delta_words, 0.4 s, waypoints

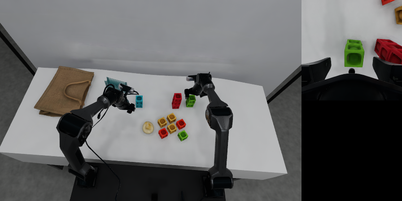R 288 990 610, -2 99 11, -99 -1 -12, 87. L -127 926 491, 10 97 23, -91 0 42, 66. Camera 1101, 1 86 50, 100 -2 0

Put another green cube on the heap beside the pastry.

R right 5 up 5 tipaway 0 open 1 L right 0 open 1
